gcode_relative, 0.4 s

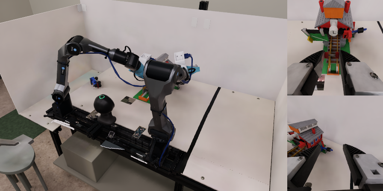R 404 -221 339, 91 25 -33, 35 -89 28, 70. L 344 -39 264, 70 0 -71, 0 -100 0, 42. Camera -543 -509 840, 71 40 -57, 49 -87 0

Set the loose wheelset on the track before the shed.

T2 G91 G1 X-0.2 Y-0.2 Z-3.2 A0.0 B0.0 C-0.2 S0.0
